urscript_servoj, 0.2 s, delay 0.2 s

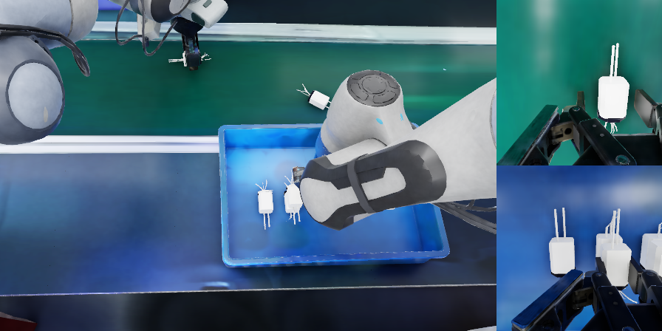R joints 2 -1 21 -160 1 160 22, 346 -193 49, -1 0 -100, -1 100 0, 27. L joints -4 59 -25 -69 24 124 51, 710 72 17, 1 -2 -100, 99 14 0, 55. Camera 0 7 857, 45 -6 -89, -3 -100 5
servoj([0.0285, -0.0129, 0.3740, -2.7977, 0.0089, 2.7908, 0.3808]) # right
rq_move(177) # right
servoj([-0.0702, 1.0291, -0.4356, -1.2037, 0.4132, 2.1649, 0.8892]) # left
rq_move(95) # left

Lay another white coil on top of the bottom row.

servoj([0.0300, -0.0291, 0.3740, -2.8121, 0.0165, 2.7986, 0.3665]) # right
rq_move(132) # right
servoj([-0.0858, 1.0296, -0.4172, -1.1999, 0.4219, 2.1697, 0.8795]) # left
rq_move(217) # left
